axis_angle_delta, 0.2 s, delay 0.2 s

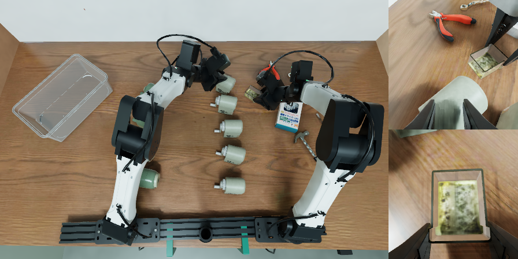R 482 -216 24, 38 50 -78, 77 -63 -3, 47. L 530 -68 93, 28 -81 -52, -94 -34 3, 25. Camera 57 31 795, 35 1 -94, 0 -100 -1

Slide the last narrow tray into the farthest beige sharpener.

right position: -1.3 1.5 1.7; rotation: 0.03 0.41 -0.91 5.1; gripper: 3.5
left position: 0.2 -0.4 -0.4; rotation: 0.22 -0.17 0.96 0.3; gripper: 2.5
